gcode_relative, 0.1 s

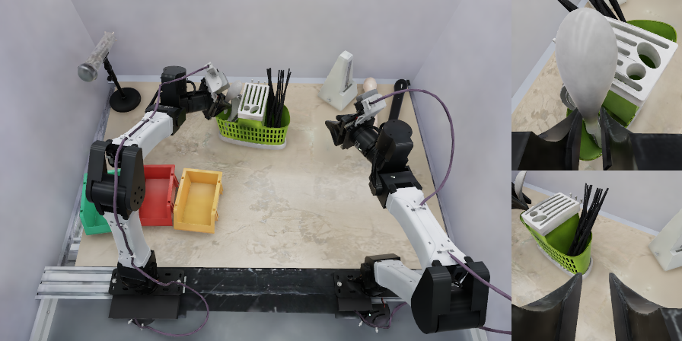R 368 -193 279, 86 50 -10, 51 -86 -1, 30. L 498 99 191, 48 -82 -31, -88 -44 -19, 16. Camera -152 11 975, 47 0 -88, 1 -100 0

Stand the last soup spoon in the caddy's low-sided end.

T1 G91 G1 X0.0 Y0.0 Z0.0 A0.0 B0.0 C0.0 S30.5
T2 G91 G1 X-0.9 Y0.4 Z-2.7 A0.3 B0.3 C0.0 S0.0
